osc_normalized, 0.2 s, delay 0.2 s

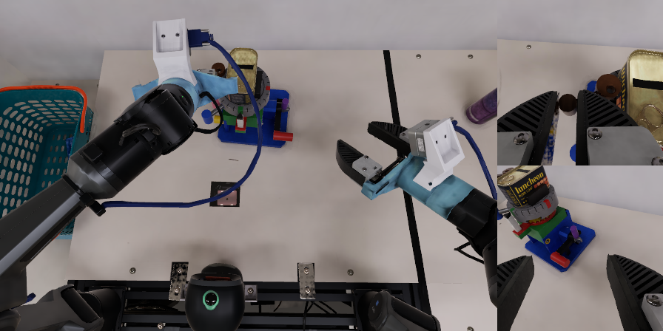R 308 -218 193, 71 55 -44, 52 -83 -19, 68. L 421 79 214, 71 1 -70, 6 -100 4, 16. Camera 109 -27 685, 29 1 -96, 1 -100 -1

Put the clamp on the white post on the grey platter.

[0.000, 0.000, 0.000, 0.000, 0.000, 0.000, -0.48, 0.000, 0.000, 0.000, -0.001, -0.001, 0.005, 1.00]
